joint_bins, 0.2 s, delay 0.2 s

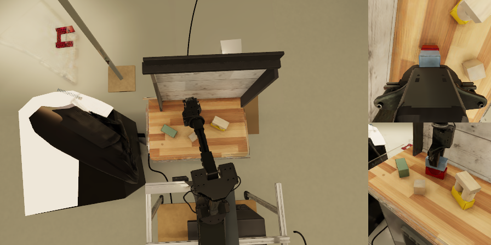R joints 9 20 15 0 55 85, 336 52 58, 0 -1 -100, -97 -23 0, 29. Camera 172 86 910, 16 -1 -99, -5 -100 0

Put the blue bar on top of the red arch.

128 128 128 128 128 128 90
